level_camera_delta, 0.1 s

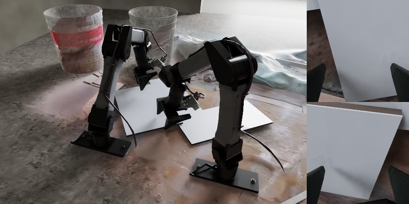R 44 614 746, -9 99 14, 32 17 -93, 87. L -65 601 1017, 20 97 -9, 25 -14 -96, 87. Camera 644, 0 57 82, 100 0 0

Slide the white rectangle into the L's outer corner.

R500500501500500501500 L500508496497500501500
